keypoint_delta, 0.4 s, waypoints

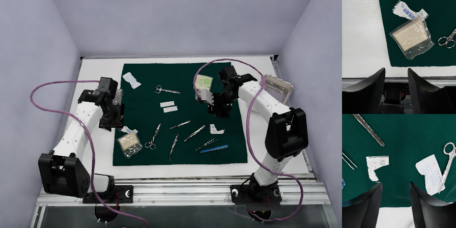R 205 861 496, -40 91 6, 3 -6 100, 44. L -235 816 397, -1 97 24, 100 1 -1, 38. Camera 963, 0 87 49, 100 0 0

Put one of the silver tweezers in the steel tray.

R373513458574497434479506408 L428495499506497510497498509
